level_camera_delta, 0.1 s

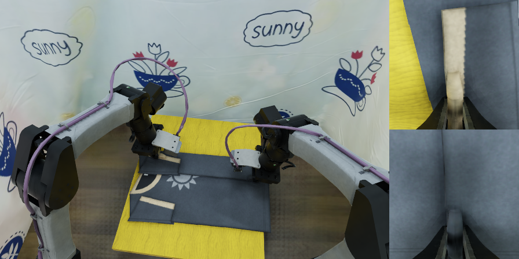R 182 686 344, -17 99 2, 15 1 99, 12. L -121 682 421, 16 99 -4, -24 0 -97, 11. Camera 807, 0 80 60, 100 0 0

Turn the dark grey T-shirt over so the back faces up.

R500500500500500500488 L500500499499500501489
